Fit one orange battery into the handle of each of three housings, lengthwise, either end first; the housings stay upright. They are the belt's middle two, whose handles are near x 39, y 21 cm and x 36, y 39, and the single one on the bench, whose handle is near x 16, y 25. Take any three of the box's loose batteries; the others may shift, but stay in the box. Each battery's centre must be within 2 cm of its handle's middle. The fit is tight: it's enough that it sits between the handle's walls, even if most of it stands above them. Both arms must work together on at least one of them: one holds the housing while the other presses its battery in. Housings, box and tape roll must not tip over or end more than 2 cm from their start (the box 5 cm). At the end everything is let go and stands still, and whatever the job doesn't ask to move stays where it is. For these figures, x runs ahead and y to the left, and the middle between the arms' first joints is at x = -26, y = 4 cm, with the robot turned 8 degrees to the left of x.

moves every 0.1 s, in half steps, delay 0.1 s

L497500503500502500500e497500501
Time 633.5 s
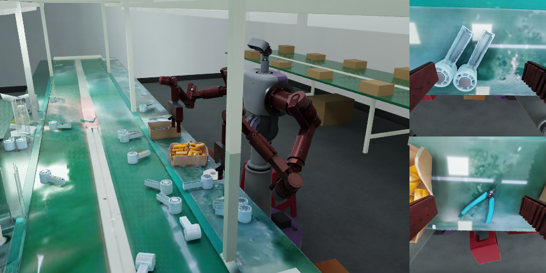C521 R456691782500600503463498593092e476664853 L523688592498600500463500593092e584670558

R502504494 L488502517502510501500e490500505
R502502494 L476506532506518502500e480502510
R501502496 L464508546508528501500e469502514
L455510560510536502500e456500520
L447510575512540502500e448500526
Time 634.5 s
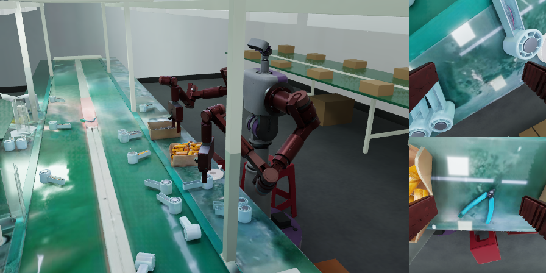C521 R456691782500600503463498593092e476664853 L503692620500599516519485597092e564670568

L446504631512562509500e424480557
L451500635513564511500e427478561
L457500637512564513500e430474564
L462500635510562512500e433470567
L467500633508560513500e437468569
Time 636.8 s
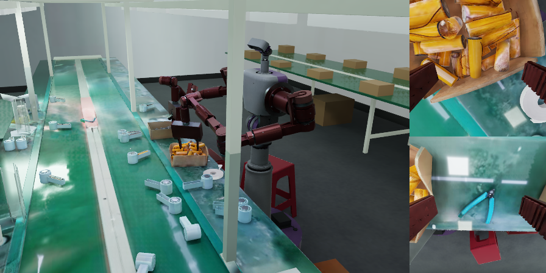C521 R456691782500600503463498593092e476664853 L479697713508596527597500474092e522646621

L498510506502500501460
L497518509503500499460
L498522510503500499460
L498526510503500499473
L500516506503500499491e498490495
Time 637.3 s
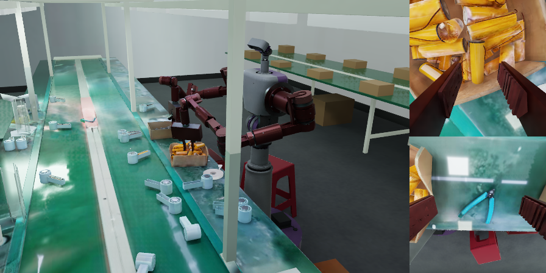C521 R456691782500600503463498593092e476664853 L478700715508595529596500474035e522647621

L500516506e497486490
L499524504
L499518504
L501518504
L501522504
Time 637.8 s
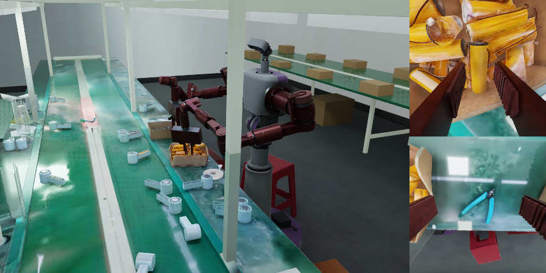C521 R456691782500600503463498593092e476664853 L478705717508595530596500474030e522647621

L501520503e500496494
L501516503e499492491
L500510500
L500506500
L500504500502500501470
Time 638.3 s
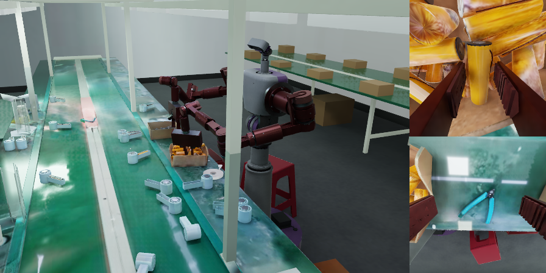C521 R456691782500600503463498593092e476664853 L479710718509595530596499474029e523647621

L500502500502500501470
L500500500500502500479
L500500500500502500479
L500500500500500500479
L499488504
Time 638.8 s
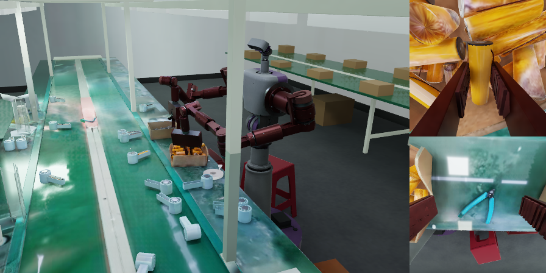C521 R456691782500600503463498593092e476664853 L478710718508595531596500473021e522646621

L500476506
L501440504e486454497
L499406502e481432493
L492416474494486500490
L489436447488470498490
L493468466492482499490
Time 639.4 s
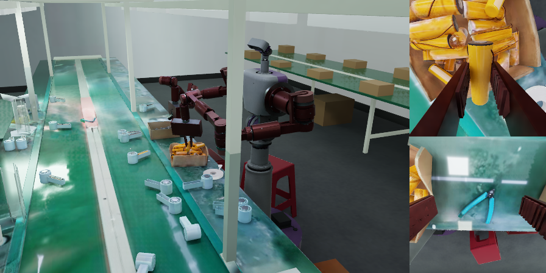C521 R456691782500600503463498593092e476664853 L478693715507596528598498481021e520636620

L498492493
hold
hold
hold
L481508459496490499490e503502480
L440526355484462496490e514504431
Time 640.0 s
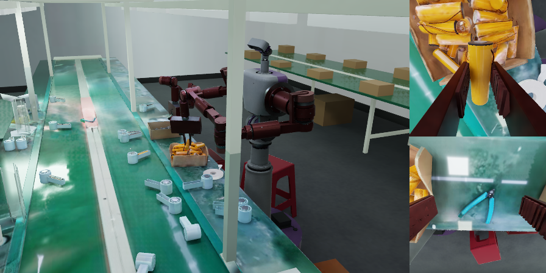C521 R456691782500600503463498593092e476664853 L477690711505596526599498488021e520633615

L410542233469430493490e532504382
L420546152461410490490e551504353
L464526289478446496490e535502410
L492520295479450494490e543502418
L508520237471432492490e557500402
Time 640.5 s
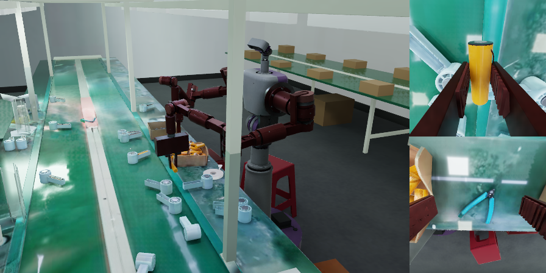C521 R456691782500600503463498593092e476664853 L462698648502600503589496545021e528634590

L513512294477448494490e549500424
L510504425492482497490e519500471
L502502488
hold
hold
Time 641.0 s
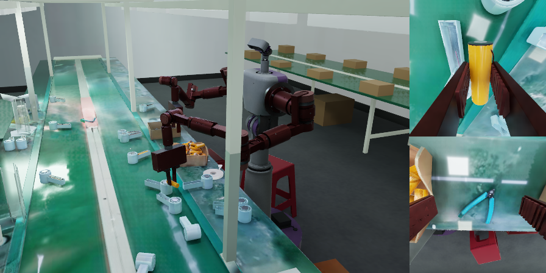C521 R456691782500600503463498593092e476664853 L464700615507599492573501568021e536634578

hold
L492504493
L484510486
L482510485
L481512487
L481514487501498503490
L485514488
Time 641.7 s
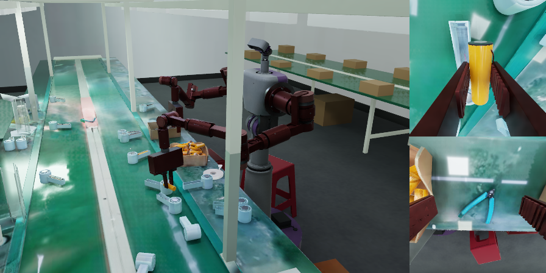C521 R456691782500600503463498593092e476664853 L460703613507600493573500569021e535634579

L488514491
L488516491
L488516491
L490514492
L493514495
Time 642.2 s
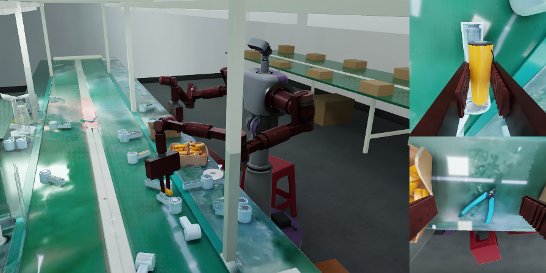C521 R456691782500600503463498593092e476664853 L457707610506600493572501569021e534636580

L495514496
L497510497
L498510499
L498512499
L500512500
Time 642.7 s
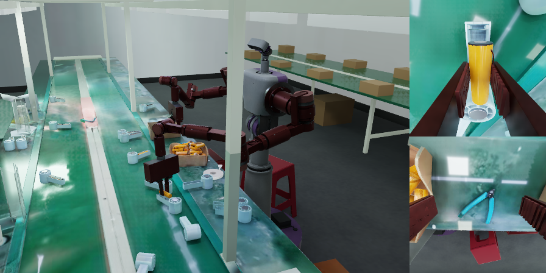C521 R456691782500600503463498593092e476664853 L455710609506600493572501569021e534637581

L500510500
L500506500
L500506500
L500508500
L500506500
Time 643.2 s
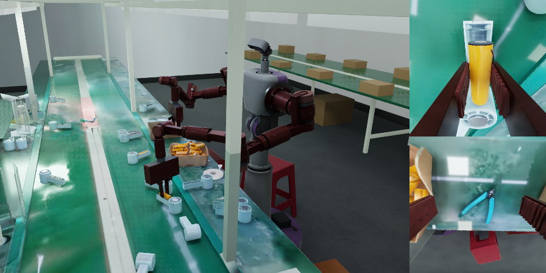C521 R456691782500600503463498593092e476664853 L455712609506600493572501569021e534638581

L500506500
L500504500
L500502500502500501514
L500500500502500501508
hold
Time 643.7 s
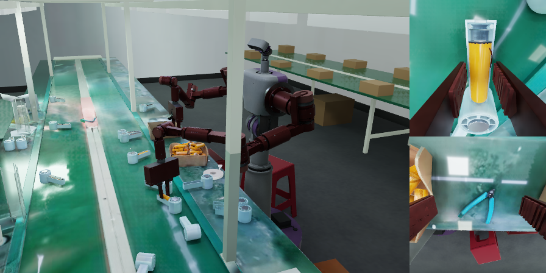C521 R456691782500600503463498593092e476664853 L455714609506600493572501569029e534638582

hold
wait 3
L500490500
L500478500
L498484499
L498496499
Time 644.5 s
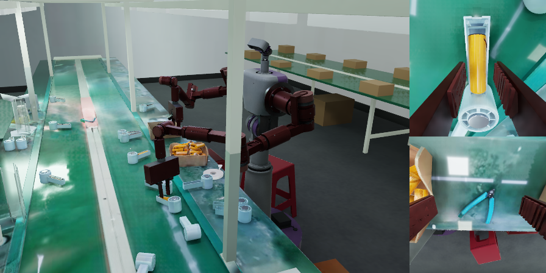C521 R456691782500600503463498593092e476664853 L455712609506600493572500569029e534638581

hold
hold
L500500500500500500471
L500500500500500500471
L500500500500500500494
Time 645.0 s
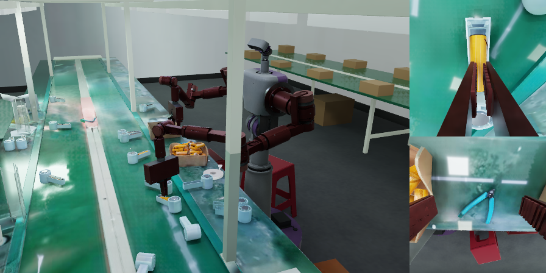C521 R456691782500600503463498593092e476664853 L455712609506600493572501569003e534638581

hold
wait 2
L504502495
L506504489
L505506493
L501508498
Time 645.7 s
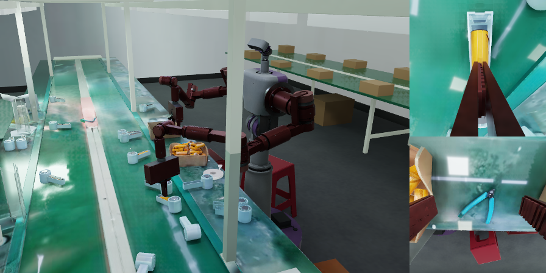C521 R456691782500600503463498593092e476664853 L456711608506600493572501569000e535638580

L500506500
L500506500
L500508500
L500506500
L500506500
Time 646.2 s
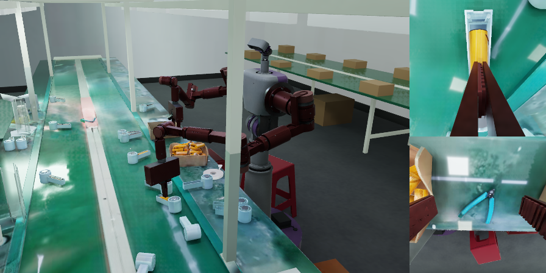C521 R456691782500600503463498593092e476664853 L456713608506600494572500569000e535638580

L500508500
L500500500
L500500500
L500502500
L500498500
L502498501
L502498501
hold
L500482500
L500468500
L501452498
L498438499
L499438525510504508537
L501442551518508515537
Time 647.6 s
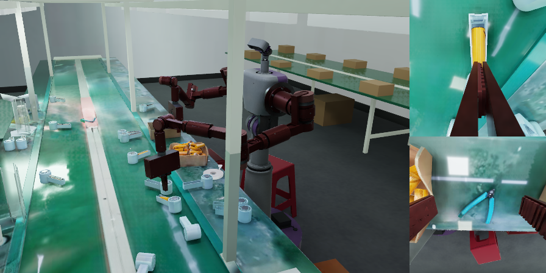C521 R456691782500600503463498593092e476664853 L457704608506600493573500569000e535634579

L502470530511504510518
L500494506
hold
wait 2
L494500521e491498512
L481500582501502503500e470496540
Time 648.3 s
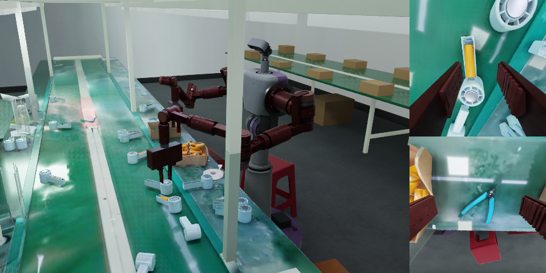C521 R456691782500600503463498593092e476664853 L456696615499600502575500567036e536633577

L471500657504504506500e449494575
L473502720507504509500e437490609
L489500760507506509500e437488632
L512498777508508507500e444484650
L534498770510506508500e457484648
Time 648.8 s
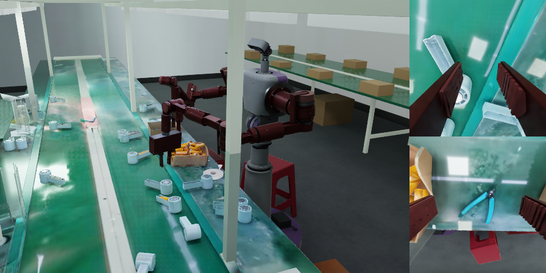C521 R456691782500600503463498593092e476664853 L451697667493599507576501565036e524631601

L549500735509506505500e473486633
L551500682506506502500e486488608
L537500609503504503500e495494566
L515500540e499498521
L502500507
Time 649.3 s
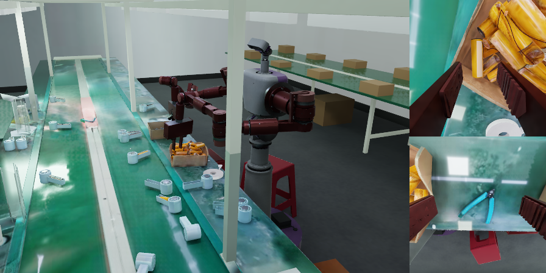C521 R456691782500600503463498593092e476664853 L462697715489599514579500562036e518628629

hold
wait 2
L498512499500500500492
L497524497502498501492
L496516499
L498518499
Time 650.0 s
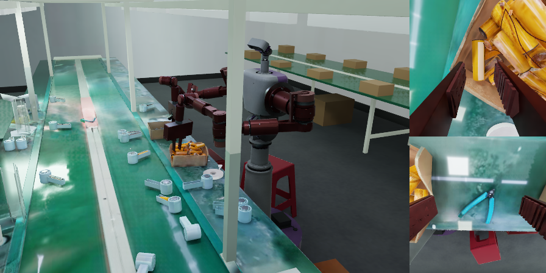C521 R456691782500600503463498593092e476664853 L461699715488598514578500563030e518629629

L498524499
L498524499e500498500
L497524501e500496500
L497526501
L497528501
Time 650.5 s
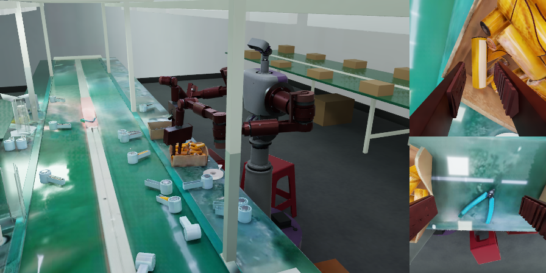C521 R456691782500600503463498593092e476664853 L460706715488598514578500563029e518631629

L500518500
L500516500
L499520502
L499520502
L499516502
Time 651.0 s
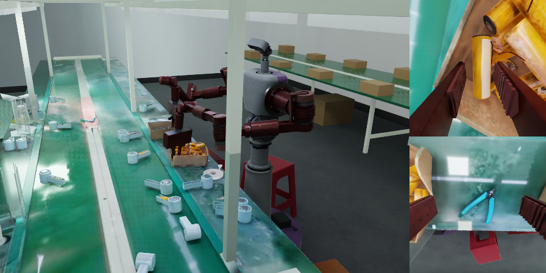C521 R456691782500600503463498593092e476664853 L460710715488598514577500563029e518633629

L499512502e498492499
L500508500e499490497
L498502499502500501470
L500500500502498501470
L500500500500500500479
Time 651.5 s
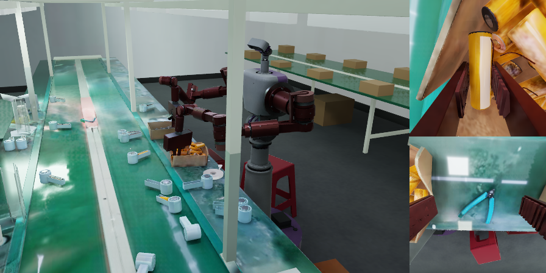C521 R456691782500600503463498593092e476664853 L460714715489598514578500563021e518633630

L500500500500500500479
L500500500500500500479
L501488503
L504476506
L501436503
L500402500
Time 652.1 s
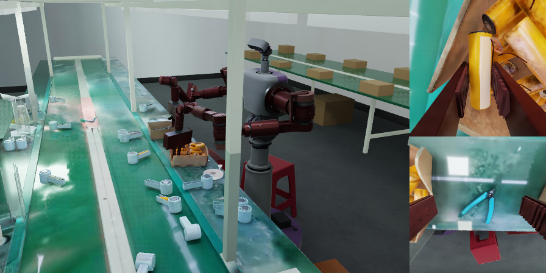C521 R456691782500600503463498593092e476664853 L460710715488598514578500563021e518631629

L492414476500484500490
L485438452502468501490
L491468467499480502490e499470472
L496494488e500482494
hold
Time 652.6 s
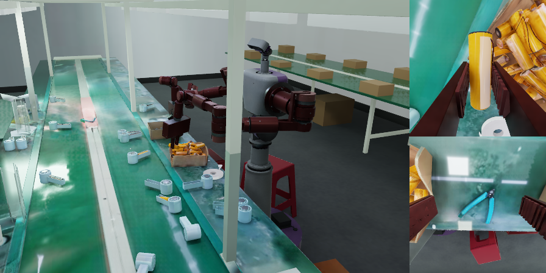C521 R456691782500600503463498593092e476664853 L458693709486598513567500574021e517622623

hold
hold
L488504470502496501490e503506475
L456514393504486501490e511516423
L434526308502474501490e526528371
L438536260501470503490e545534348
